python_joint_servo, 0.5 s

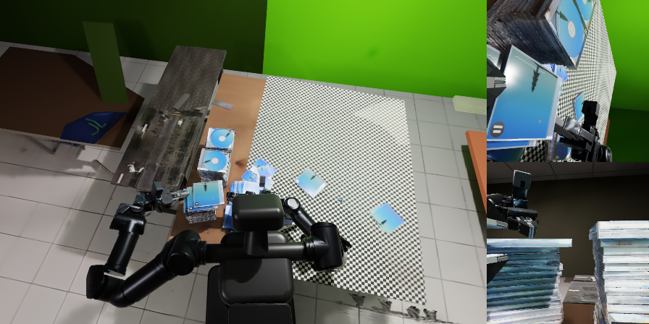R joints -3 -23 33 -103 -112 44 -2, 314 99 173, 18 98 -1, 0 -1 -100, 29. L joints 46 54 31 -119 38 7 -60, 322 303 200, 36 -84 -41, -92 -40 0, 0. Camera -170 34 1365, 49 0 -87, -2 -100 -1
right.servo_j([-0.056, -0.402, 0.573, -1.797, -1.949, 0.777, -0.043])
right.gripper.move(0.029)
left.servo_j([0.794, 0.938, 0.550, -2.077, 0.660, 0.126, -1.049])
left.gripper.move(0.000)

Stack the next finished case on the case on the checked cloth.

right.servo_j([-0.088, -0.338, 0.608, -1.757, -1.919, 0.754, -0.059])
right.gripper.move(0.027)
